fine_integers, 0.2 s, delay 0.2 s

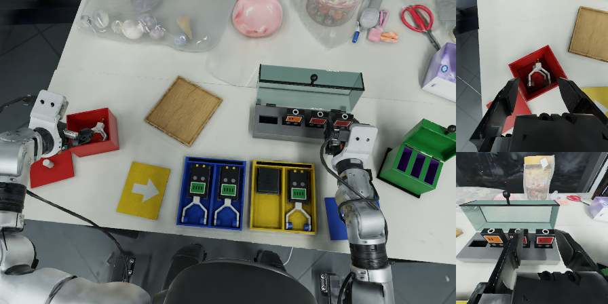R 414 -185 104, 97 7 -23, 7 -100 0, 48. L 313 385 95, 60 -3 -80, -11 -99 -4, 60. Camera 94 17 692, 34 5 -94, 15 -99 0
41392,-18521,10443,-24237,-819,-19224,4797,31283,38497,9483,-29723,1801,-9910,6043

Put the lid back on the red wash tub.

42447,-17229,16588,-24222,-612,-19405,4734,30184,39158,11362,-28592,-675,-11291,6006
